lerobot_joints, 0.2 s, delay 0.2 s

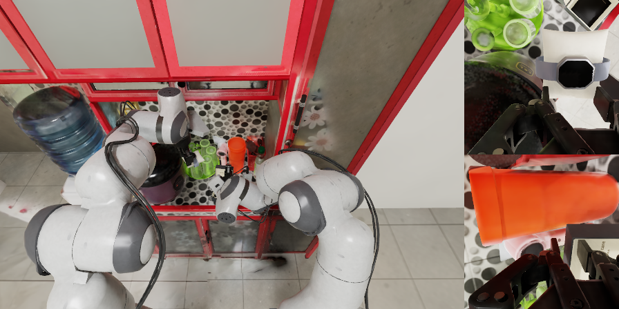R joints -6 33 35 -124 -144 126 59, 649 3 117, 93 -1 -37, -37 6 -93, 26. L joints -16 7 9 -110 0 117 -128, 580 177 279, 0 1 -100, -87 -50 0, 53. Camera -43 -24 1075, 63 1 -78, -1 -100 -1
{"right_j1.pos": -6.1, "right_j2.pos": 32.9, "right_j3.pos": 34.6, "right_j4.pos": -124.1, "right_j5.pos": -144.0, "right_j6.pos": 126.4, "right_j7.pos": 58.8, "right_grip.pos": 30, "left_j1.pos": -15.6, "left_j2.pos": 6.7, "left_j3.pos": 9.0, "left_j4.pos": -110.4, "left_j5.pos": -0.1, "left_j6.pos": 117.2, "left_j7.pos": -128.2, "left_grip.pos": 61}

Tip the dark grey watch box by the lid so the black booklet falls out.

{"right_j1.pos": -6.1, "right_j2.pos": 32.4, "right_j3.pos": 34.6, "right_j4.pos": -124.5, "right_j5.pos": -143.9, "right_j6.pos": 126.4, "right_j7.pos": 58.8, "right_grip.pos": 0, "left_j1.pos": -15.6, "left_j2.pos": 6.7, "left_j3.pos": 9.0, "left_j4.pos": -110.4, "left_j5.pos": -0.1, "left_j6.pos": 117.2, "left_j7.pos": -128.2, "left_grip.pos": 16}
